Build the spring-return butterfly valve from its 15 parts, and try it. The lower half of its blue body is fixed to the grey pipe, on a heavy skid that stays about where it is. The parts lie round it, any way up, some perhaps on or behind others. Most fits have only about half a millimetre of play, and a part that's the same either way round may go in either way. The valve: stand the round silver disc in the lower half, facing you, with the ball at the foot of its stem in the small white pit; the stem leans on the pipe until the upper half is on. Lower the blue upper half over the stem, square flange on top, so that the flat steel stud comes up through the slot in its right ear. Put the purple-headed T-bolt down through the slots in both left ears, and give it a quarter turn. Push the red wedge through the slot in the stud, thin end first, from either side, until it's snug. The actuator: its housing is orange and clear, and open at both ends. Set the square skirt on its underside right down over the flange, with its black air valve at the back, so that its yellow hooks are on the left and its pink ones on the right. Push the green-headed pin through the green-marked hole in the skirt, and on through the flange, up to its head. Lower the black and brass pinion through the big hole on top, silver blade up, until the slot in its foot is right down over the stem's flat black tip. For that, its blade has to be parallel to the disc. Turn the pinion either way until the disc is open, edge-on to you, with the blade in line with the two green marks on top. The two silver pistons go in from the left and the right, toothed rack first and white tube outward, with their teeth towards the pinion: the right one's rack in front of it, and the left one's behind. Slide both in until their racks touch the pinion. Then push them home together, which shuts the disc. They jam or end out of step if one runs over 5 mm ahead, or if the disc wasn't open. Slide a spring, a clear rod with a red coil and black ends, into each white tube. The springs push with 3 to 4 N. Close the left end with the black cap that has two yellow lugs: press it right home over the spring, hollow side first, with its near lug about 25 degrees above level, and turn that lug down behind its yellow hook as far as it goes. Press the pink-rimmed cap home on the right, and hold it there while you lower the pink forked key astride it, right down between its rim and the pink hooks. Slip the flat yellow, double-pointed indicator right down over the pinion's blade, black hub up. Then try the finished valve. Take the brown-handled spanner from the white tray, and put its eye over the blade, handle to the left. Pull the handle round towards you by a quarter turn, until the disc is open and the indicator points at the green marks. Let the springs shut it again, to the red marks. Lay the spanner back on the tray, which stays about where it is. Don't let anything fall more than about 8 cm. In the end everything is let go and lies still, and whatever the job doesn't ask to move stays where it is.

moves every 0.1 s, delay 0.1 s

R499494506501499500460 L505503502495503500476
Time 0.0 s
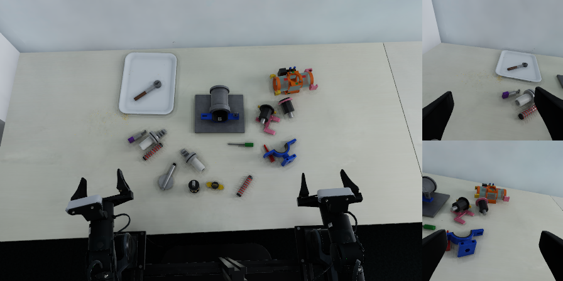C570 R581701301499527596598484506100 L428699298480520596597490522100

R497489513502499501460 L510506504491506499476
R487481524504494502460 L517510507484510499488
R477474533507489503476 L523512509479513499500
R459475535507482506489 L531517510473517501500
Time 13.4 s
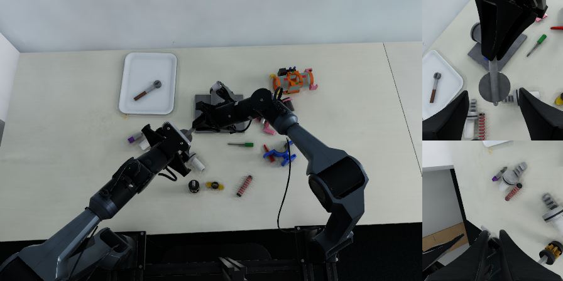C570 R491696334421561495561579489011 L482694323537568563567528431063

L497501496
L497500497
L497500497
L498500497
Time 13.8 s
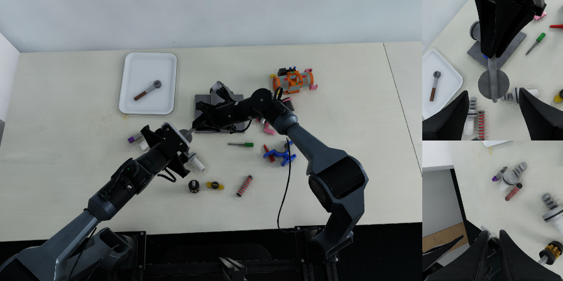C570 R491696334421561495561579489011 L481694322537569562567527431063

L498500498
hold
hold
hold
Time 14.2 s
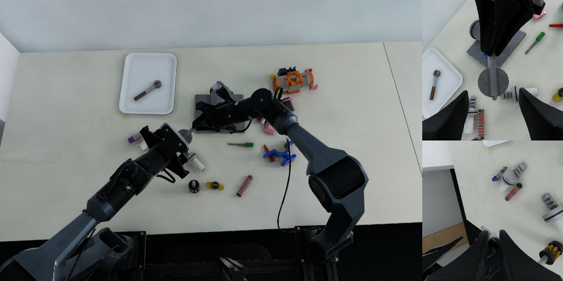C570 R491696334421561495561579489011 L481693321536569562567527431063

hold
R503504503505498497490 L501501495501500494480
R505509506508497494490 L501501489502500489480
R510516511515494489490 L499501483506498480489
R513522514519491486490 L496500480508495474500
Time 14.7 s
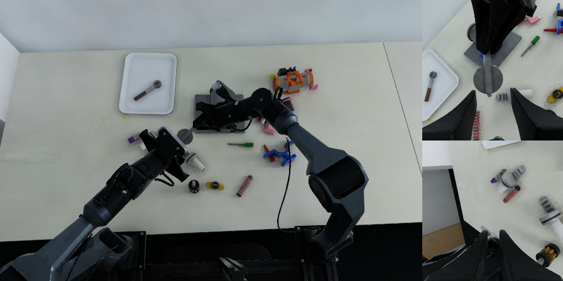C570 R491697335422563497563578494011 L482694318542566563568523431044

R518527519524488481490 L485500482512490471500
R521529522527486478490 L476499486514485470500
R524528526529484477490 L468500491514483475500
R526526529530483476490 L466501495512482479500
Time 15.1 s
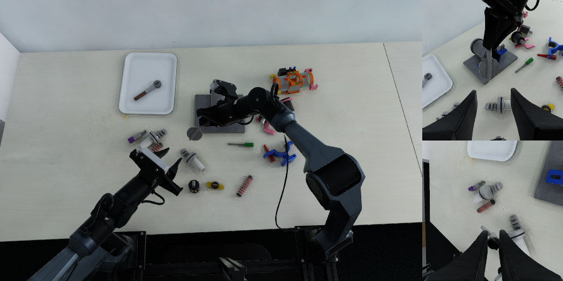C570 R496705340435576506575563522011 L477695311551542575580509440043

R526522532530482476490 L470502498509485485500
R526518533530482475490 L475502499507488490500
R524513532527482477490 L484501501505492495500
R521510530524483479490 L491500501503495498500
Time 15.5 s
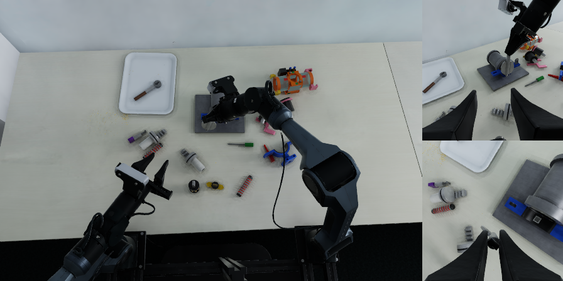C570 R504712350452585521578531554011 L468695309545525586588500453043

R517510526520486483490 L496500502502497500500
R514512523516489485490 L497500501
R509515516510494491490
R505516511506497495490
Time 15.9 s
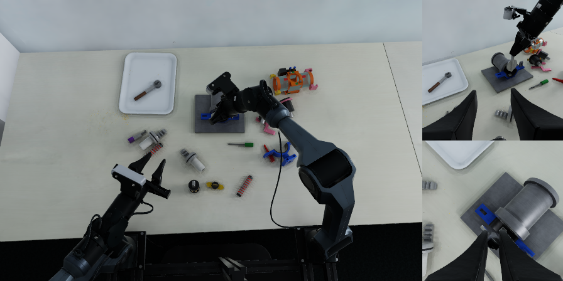C570 R509715358462587532571506570011 L466694309543523587590500456043

R503512506503499498490
R502509503
R503506501
R503505500
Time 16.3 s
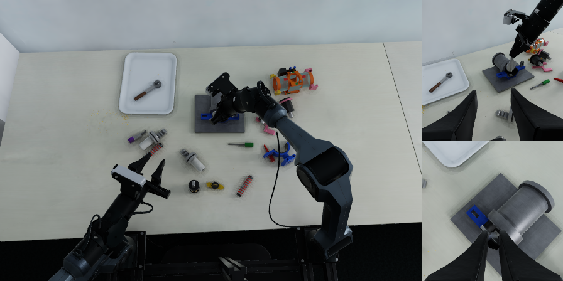C570 R510718360463587534570502571011 L466694309542523588590500457043

R502504500
R502504500
R502503501
R502503500
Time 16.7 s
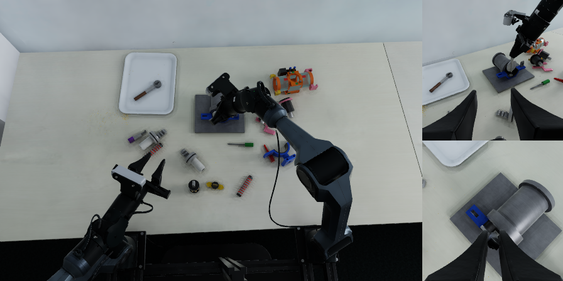C570 R510718360463587534570501571011 L466694309542523588590500457043

R502502500
hold
hold
hold
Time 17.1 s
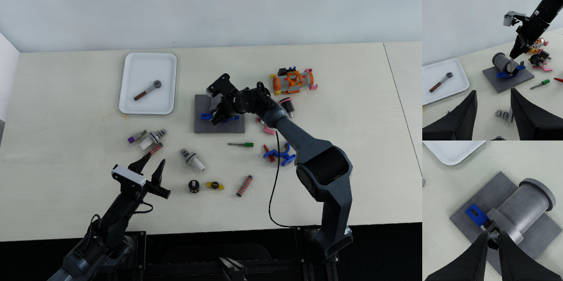C570 R510719360464587534570501571011 L466694309542523588590500457043

R501503500501501500490
R501505500501503500490
R501505500
R500505499502503501490
R500506499502503501490
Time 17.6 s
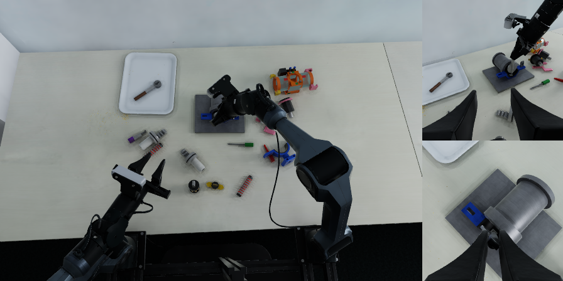C570 R511721360465587536572500570011 L466694309542523588590500457043

R499504499502503501490
R499502499
R500501499
R500501499
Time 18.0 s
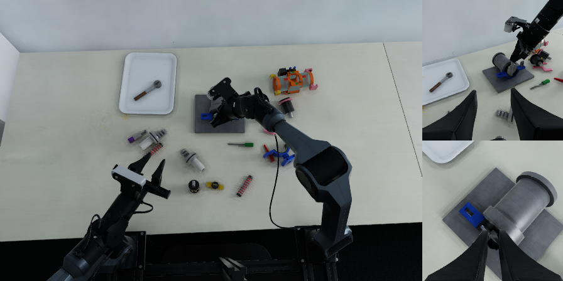C570 R511723360465586538574500568011 L466694309542523588590500457043

R500502499
R500502500
R500503500
R499504500
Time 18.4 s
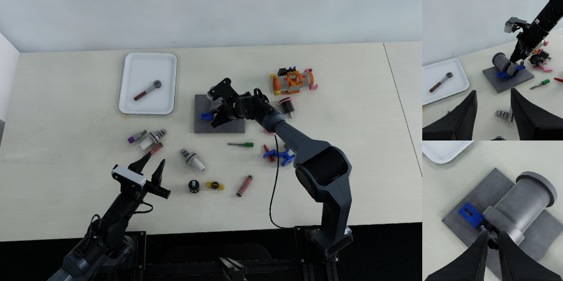C570 R511723360465585539574499568011 L466694309542523588590500457043

R499505500
R499504500
R500503500
R500502500
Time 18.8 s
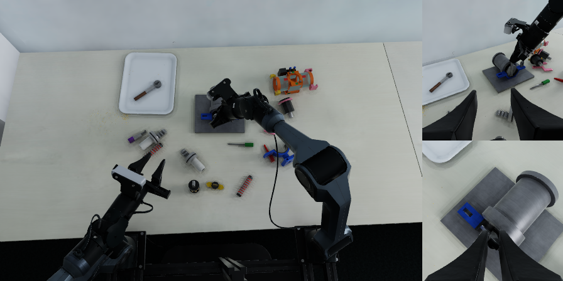C570 R510724360465585539574499568011 L466694309542523588590500457043

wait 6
R501501502497500500490
R501500505494500500490
R502499507492501500490
R503500506493501501490
R503500504496501501490
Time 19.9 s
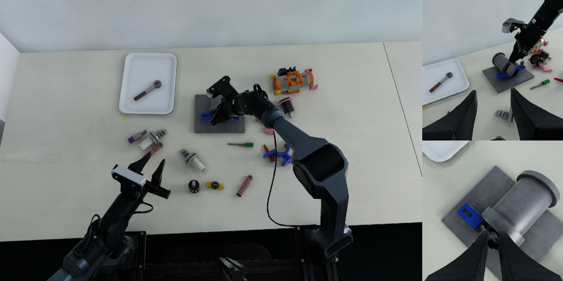C570 R510724361466588534574503568011 L466694309542523588590500457043

R502500503
R502499503
R502499502
R502499502
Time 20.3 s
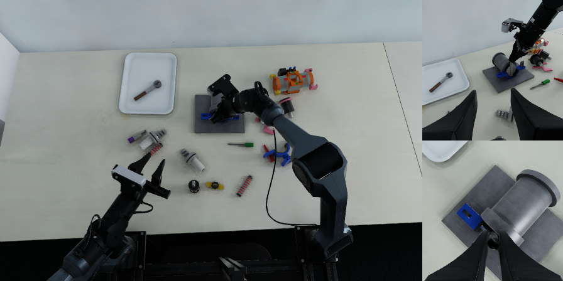C570 R510724361465588532574505567011 L466694309542523588590500457043

R502499502
R502499502
R501500502
R501499501
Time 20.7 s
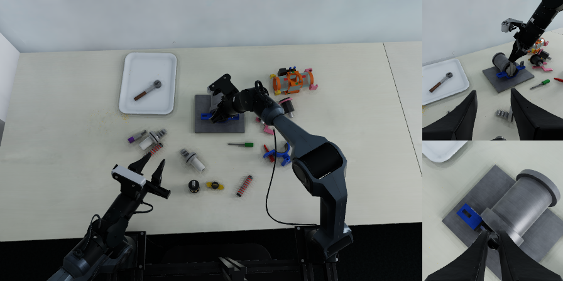C570 R511724362465588531574505567011 L466694309542523588590500457043

R501499501
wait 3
R501500500500500500517
R500500500500500500517
R502496498500500500513
R500491495
